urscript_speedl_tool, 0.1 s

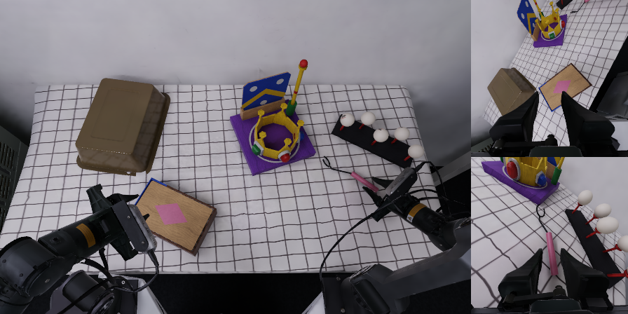R 395 807 278, -40 57 72, 67 -35 65, 29. L -188 597 155, 35 76 55, 48 36 -80, 38. Camera 850, 1 91 41, 100 -1 0

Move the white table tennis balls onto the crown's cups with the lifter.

speedl(in_tool([0.003, -0.007, 0.084, 0.04, 0.02, -0.04]), a=5) # right
rq_move(180) # right
speedl(in_tool([0.000, 0.000, 0.000, 0.00, 0.00, 0.00]), a=5) # left
rq_move(158) # left
